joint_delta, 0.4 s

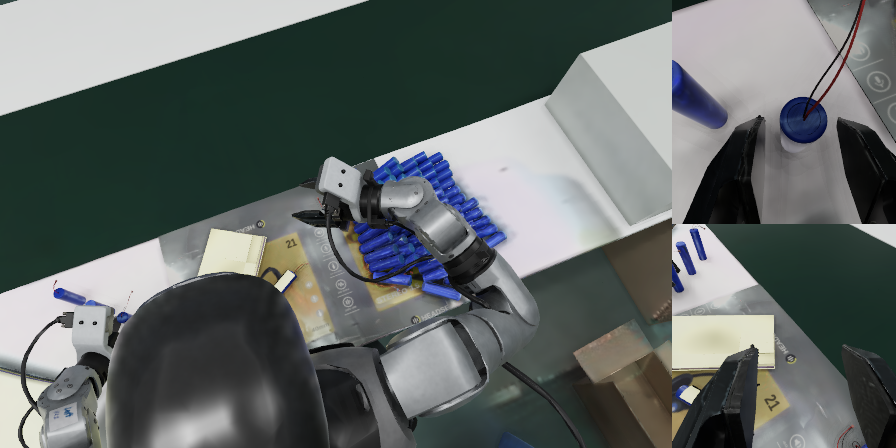R joints -13 -46 0 -26 35 35 41, 287 -98 165, 51 77 -38, 84 -54 3, 45. L joints 12 42 15 -20 -20 42 -32, 244 237 35, 66 -31 -68, -41 -91 2, 40. Camera 8 -55 764, 35 -12 -93, -36 -93 -2

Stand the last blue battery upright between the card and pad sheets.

R500500500500500500500501 L600538652382428571446502
